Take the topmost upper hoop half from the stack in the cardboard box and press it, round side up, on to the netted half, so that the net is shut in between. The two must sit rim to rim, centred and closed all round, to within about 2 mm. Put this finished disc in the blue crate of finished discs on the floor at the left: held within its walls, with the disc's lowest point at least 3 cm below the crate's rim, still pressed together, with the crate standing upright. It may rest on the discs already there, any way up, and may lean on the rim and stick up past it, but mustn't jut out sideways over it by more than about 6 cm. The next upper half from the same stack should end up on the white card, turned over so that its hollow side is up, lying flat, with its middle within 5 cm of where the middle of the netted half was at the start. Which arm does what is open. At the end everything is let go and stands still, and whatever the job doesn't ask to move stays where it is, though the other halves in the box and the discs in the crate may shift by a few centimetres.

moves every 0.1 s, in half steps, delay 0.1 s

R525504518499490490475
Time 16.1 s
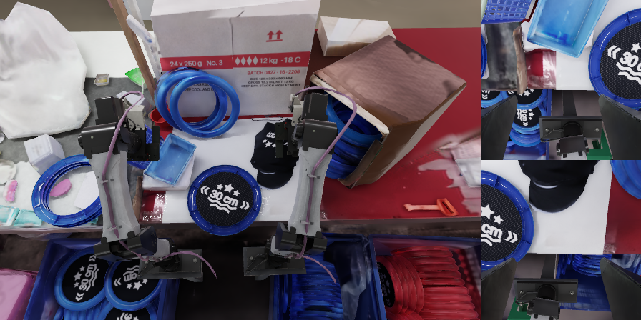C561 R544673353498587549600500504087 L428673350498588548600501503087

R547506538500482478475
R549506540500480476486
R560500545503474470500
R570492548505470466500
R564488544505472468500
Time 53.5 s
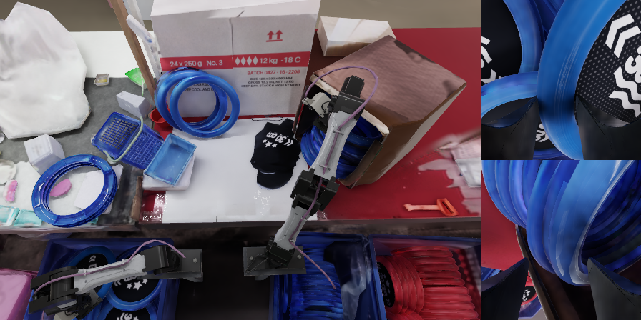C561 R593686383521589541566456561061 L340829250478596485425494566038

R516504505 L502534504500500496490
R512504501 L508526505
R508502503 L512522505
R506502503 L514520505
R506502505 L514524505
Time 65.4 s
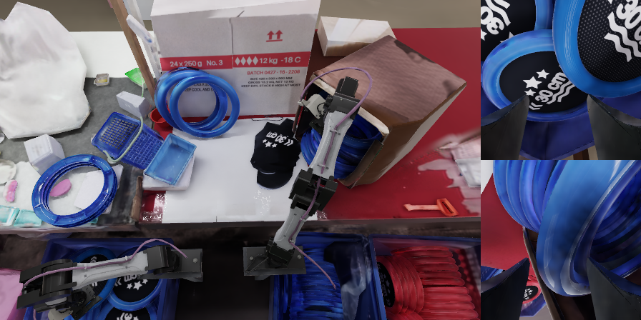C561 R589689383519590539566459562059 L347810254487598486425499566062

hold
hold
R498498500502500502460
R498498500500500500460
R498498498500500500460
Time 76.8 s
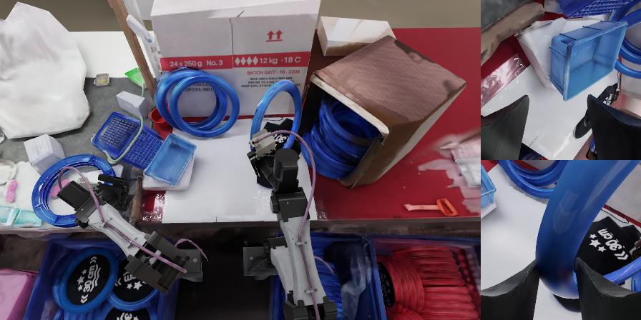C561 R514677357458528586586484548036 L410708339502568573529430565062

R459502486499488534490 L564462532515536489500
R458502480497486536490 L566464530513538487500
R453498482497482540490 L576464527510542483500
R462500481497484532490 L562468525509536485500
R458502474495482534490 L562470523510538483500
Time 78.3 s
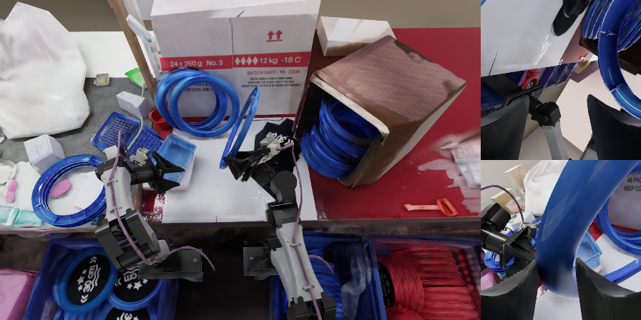C561 R493666347427482566556539573036 L452703346572556540536420548062

R479516460487476515490 L529478517504516480500
R485516465489480511490 L525478516502514482500
R489514467491482509490 L523480516500512482500
R489514467493484507490 L525484516500512480500
R489514469493484507490 L523486516500512482500
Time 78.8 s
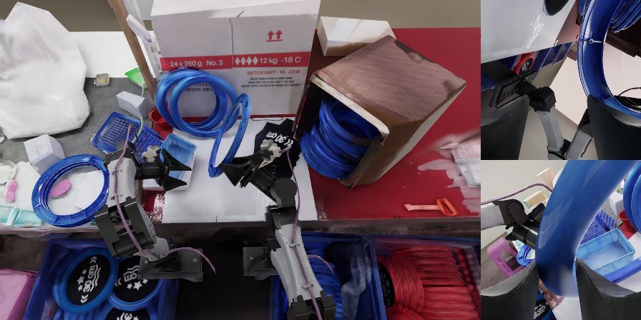C561 R489666341421477556541549577036 L458702347581551529534419548062

R491514469494486505490 L523484516500512482500
R490514471494486505490 L521484516500510482500
R490514471495486506490 L519484516500510482500
R494514477496490504490 L515484515499506484500
R495516484496492502490 L509484517503504486500
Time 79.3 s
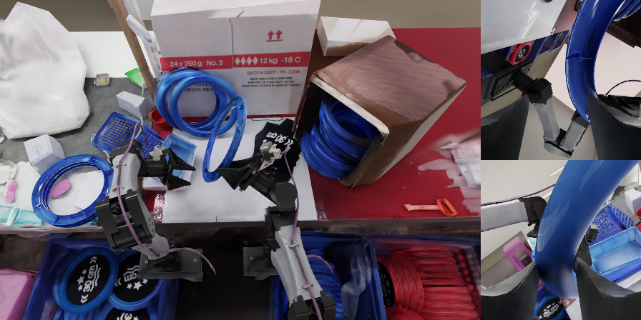C561 R488665337418474551533552579036 L461702347585548522533419549062

R497516488 L505484514503502488500
R499516488 L505484514503502488500
R499516488 L505486516503502490500
R499516490 L505486516503502490500
R501510494 L503488512503500492500
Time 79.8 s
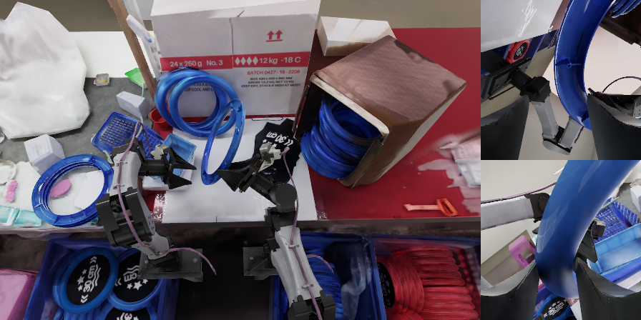C561 R488666336418474550531553579036 L462701347586546521532419549062

R500506496 L501492506503500494500
L502496504
L500498502
hold
hold
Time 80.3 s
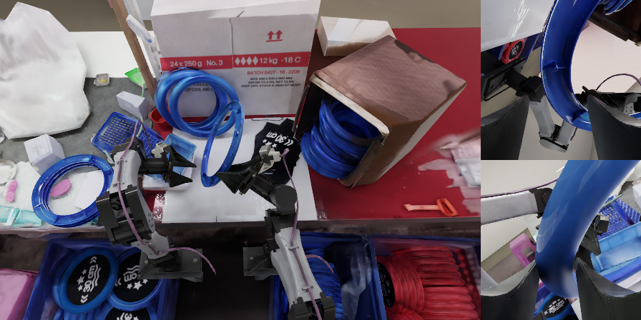C561 R488667335417473549530552580036 L462700349588543522529417547062

hold
hold
L512508499
L526516498
L525514494
L527514486490496497500
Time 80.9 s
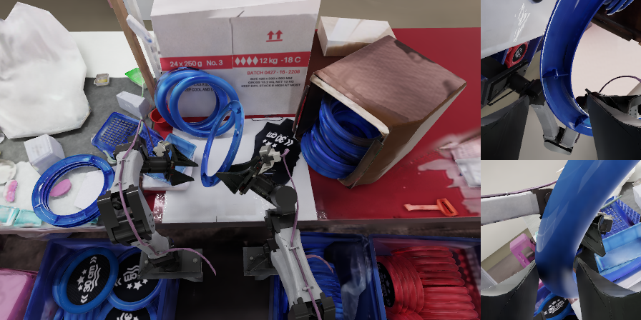C561 R488667335417473549530552580036 L465702350588543521531416545062

L525512488492494497500
L527512486492494497500
L519506486490494497500
L517506487490496497500
L517508491492496499500
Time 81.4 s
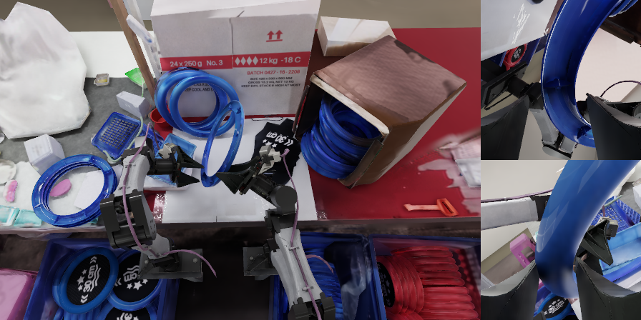C561 R488667335417473549530552580036 L468704350587543522530416546062

L519510492494498499500
L519510490494496499500
L519512490494496499500
L513508489492496499500
L507506489492496499500
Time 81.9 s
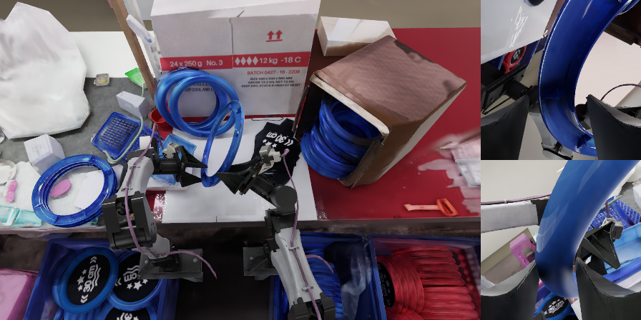C561 R488667335417473549530552580036 L472705350588543522530416546062

L503506488494496499500
L503508488
L503508488
L503506488
L501502490
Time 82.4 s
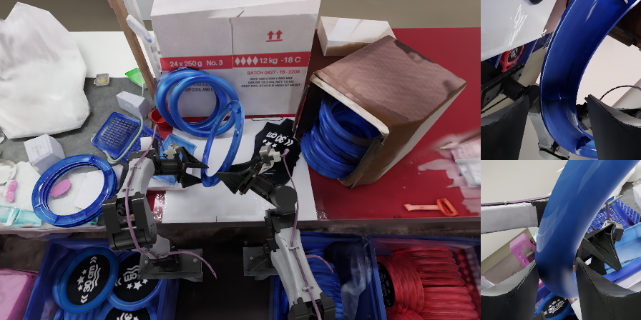C561 R488667335417473549530552580036 L472705350588543522529417548062

L500502496
hold
L500504500
hold
L500502500500500502460
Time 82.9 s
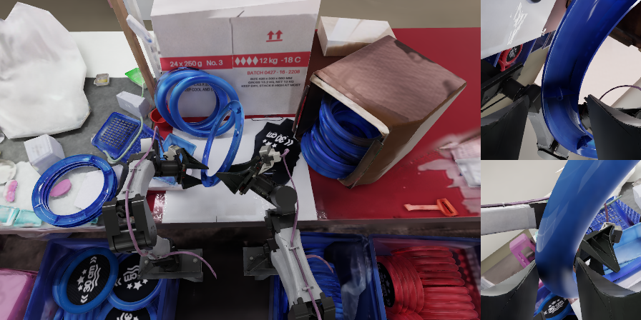C561 R488667335417473549530552580036 L472705349588543522528417548062

L498502500500500502460
L498502500500500502460
R502496502 L498504500500500502462
R502496502 L498504500500500502462
R500496502 L498504500500500502462
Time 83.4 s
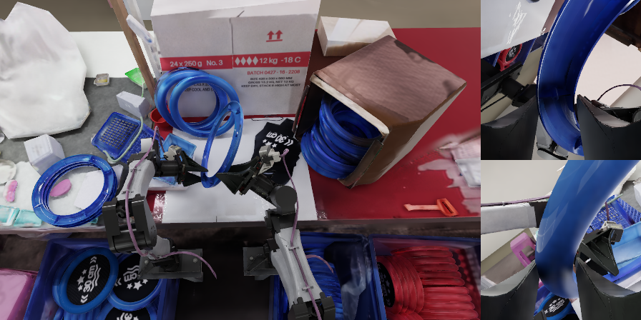C561 R487667335417474549530552580036 L472705349588543522528417548039

R500496500
R502496502
R502496502
R502496502
R502496502
R502496502
R500496500
R500496500
R502496502
R502496502
R502496502
R502496500
R502496500
R500496500
R500496500
R502496500
R502496502
R500496500
R500496500
R502496500
R502496502
R502496502502502500521
R502496500502502500521
R508496495502502500518 L498500500
R512504483498492500500 L502490500499500494490
R534514475494494499500 L500492500497500490490
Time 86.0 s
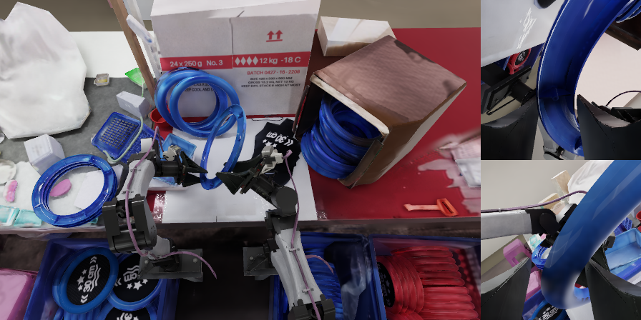C561 R489665336420471553535549580056 L471707349585547523533418546039

R553526466490494499500 L494496501497500490490
R533538465484488499500 L494494501497500490490
R530544480474492498500 L490500499500496496490
R538538501470502499500 L486504497502496502490
R534532503474504500500 L488504495
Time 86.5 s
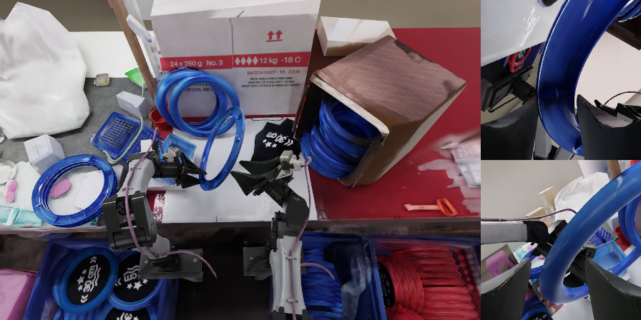C561 R503662336429467563546545576056 L470710348585548521533419548039

R532518505478506502500 L485518485500494518490
R538504507482510502500 L484532473501490530490
R543494508486514503500 L483540464500488542490
R540490505488512503500 L485542469500486546490
R524498500488506505500 L484546471498484548490
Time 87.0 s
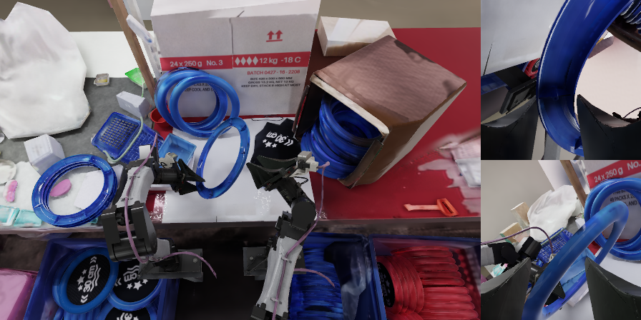C561 R514660341442469576558549565056 L468716343576561524545425548039

R510504497486500505500 L487550467496482548490
R505508494486496505500 L485548467496480550490
R506506495490498503500 L485548469496478550490
R506506495490498503500 L482548472496478550490
R506506497490498505500 L482550474496476550490
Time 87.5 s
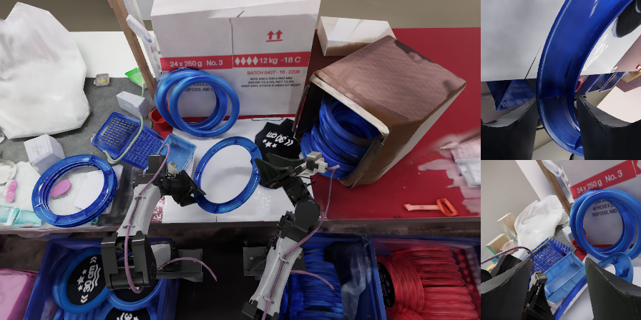C561 R519658342450470581564550558056 L466725334552581527565443550039

R506504497490498505500 L480550474498476550490
R508506497490498505500 L480548474500474552490
R508506497490498505500 L478548476503472552490
R506506497487498507500 L477546482506470549490
R498508496487494507500 L476532494507472537490
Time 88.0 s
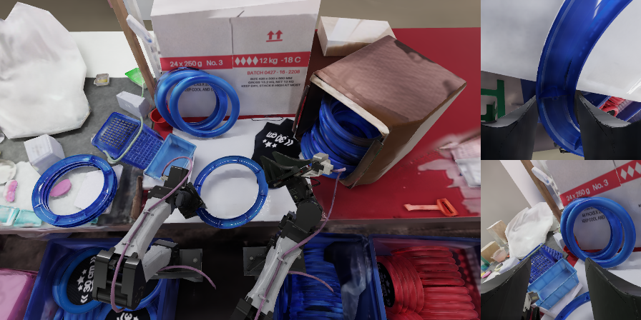C561 R524656343457469585568550553056 L466736325522594525579468553039

R496508496490494505500 L480526504508472527490
R497508494490494505500 L483524509508476521490
R497510494492494505500 L488526505507480517490
R496510496492492505500 L490524505507482515490
R494512495490492505500 L492520503507484513490
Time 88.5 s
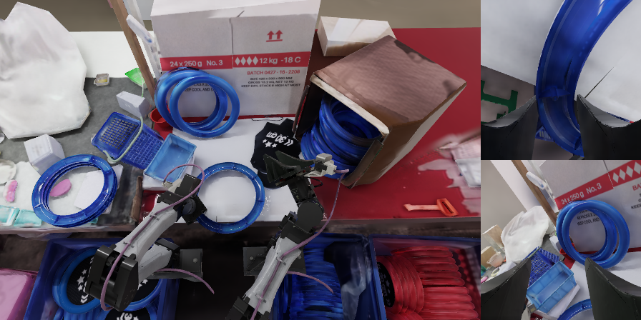C561 R526655343460469587570551550056 L464743322503596527579481558039

R494512495490490505500 L494516505507486511490
R490512495490490505500 L495514508505486506490
R488514495490488505500 L495516510506488505490
R486514495490488505500 L497516510506488503490
R486514495490488505500 L497510508504490502490
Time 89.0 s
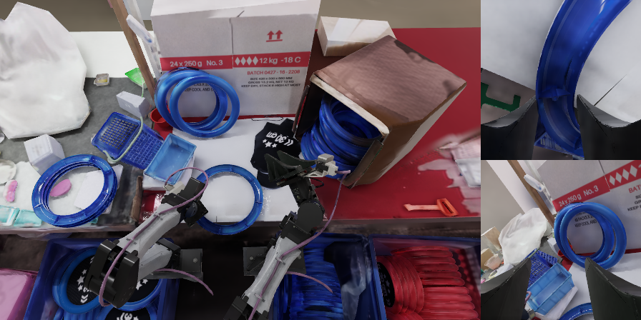C561 R527655343461469587570552549056 L463746322498596528579484560039

R486514495490488503500 L497504508504490502490
R490512497494490501500 L497502508504492502490
R494508497496494502500 L497502508504492502490
R498506500 L495502506504492502490
R500504502 L495502506504492502490
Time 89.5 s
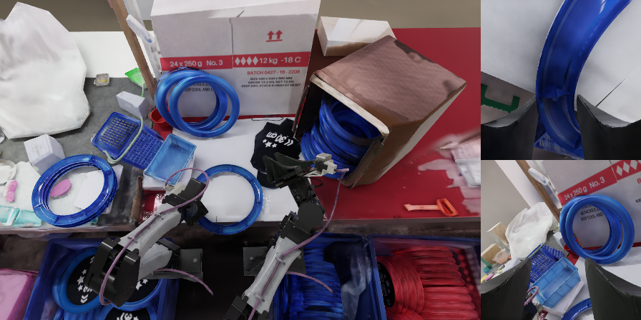C561 R525656342458472586567554551056 L463746322498596528578483560039

R502504502 L495502506504492502490
R502504504 L495502506504494502490
R502504504 L498500504
R504504504 L498500502
R504504504
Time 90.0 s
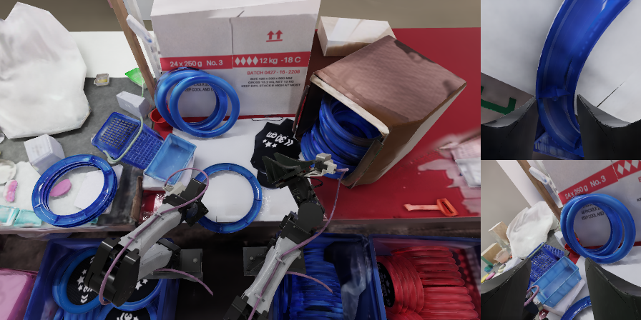C561 R525656342457472586567554551056 L463746323497595530576483562039

R504504502
R502502502
R502502502
R502502502
hold
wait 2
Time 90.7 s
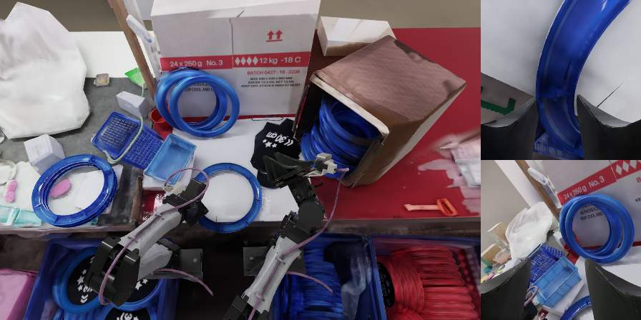C561 R525656342458472586567555550056 L463746323497595530576483562039

hold
hold
L498500500500500500518
L498500500500500500518
L498496498500500500516
L505492494
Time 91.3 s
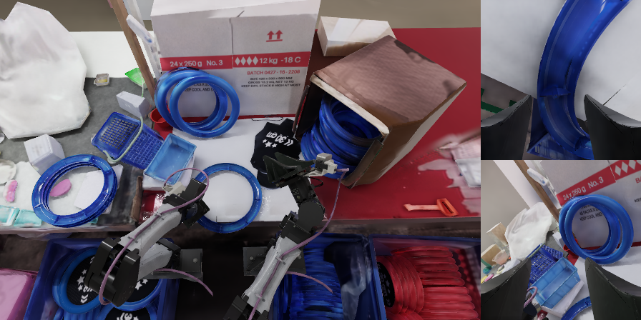C561 R525656342458472586567555550056 L462746323495595531576484563056

L507470489
L508450483
L507416493501502492500
L507388509507500489500
L500374518509500489500
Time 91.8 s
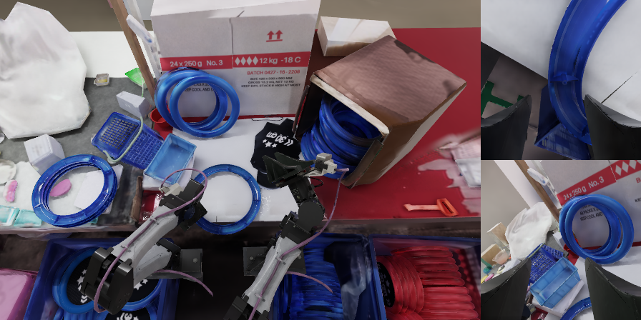C561 R525656342458472586567555550056 L460740319492596527577488563056

L492374517507502489500
L489378515505504490500
L489378513505506490500
L501414510505508488500
L509450509503508488500
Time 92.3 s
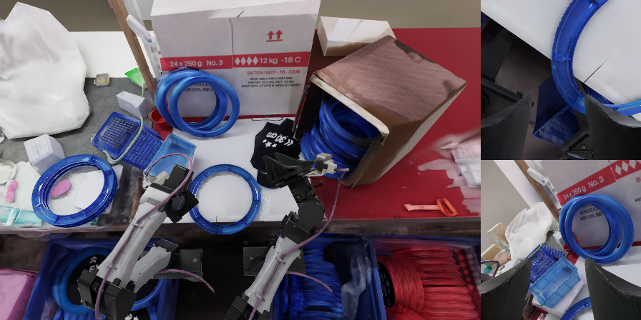C561 R525657342458472586567555550056 L455716321492595531575485565056

L514478499499508490500
L514482499499506490500
L516480501501506488500
L516480501501506488500
L512484499501504490500
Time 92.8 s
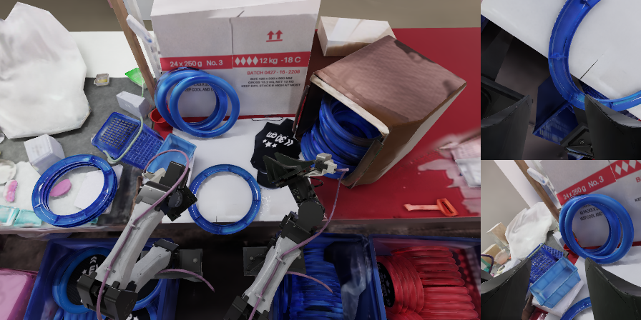C561 R525657342458472586567555550056 L456714321494595531576484563056

L508492499499502494500
L504496498
hold
hold
hold
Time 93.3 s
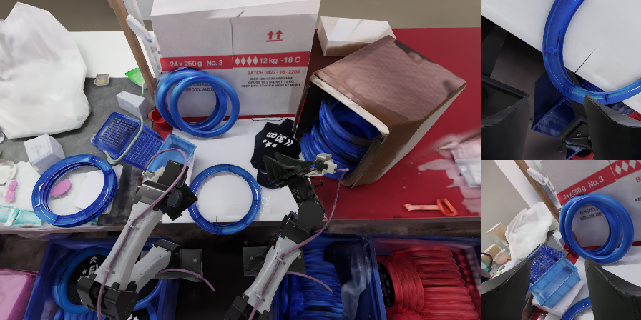C561 R525657342458472586567555550056 L457713321498595531576482562056

hold
hold
hold
hold
hold
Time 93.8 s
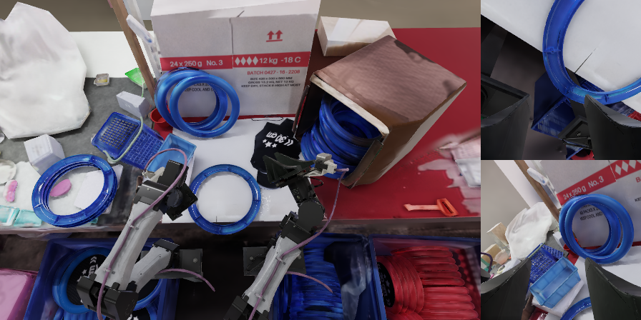C561 R525657342458472586567555550056 L457713321498595531576482562056

hold
hold
hold
hold
hold
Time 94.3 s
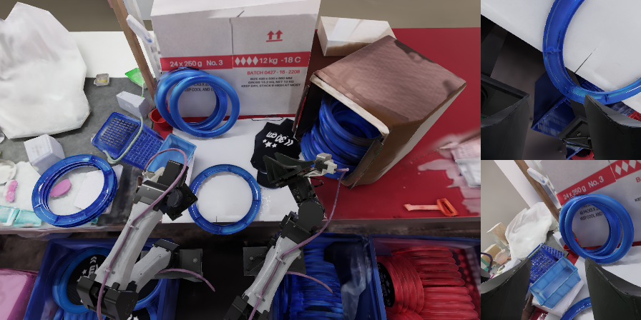C561 R525657342458472586567555550056 L457713321498595531576482562056

hold
hold
hold
hold
hold
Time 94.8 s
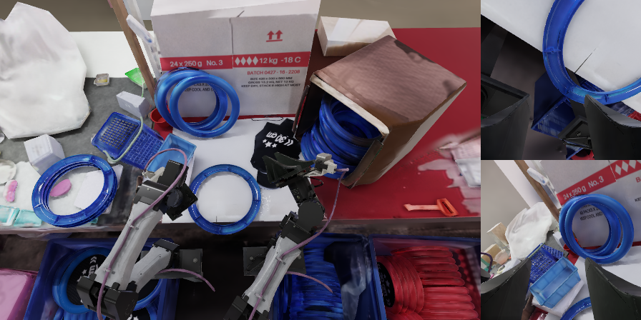C561 R525657342458472586567555550056 L457713321498595531576482562056

done
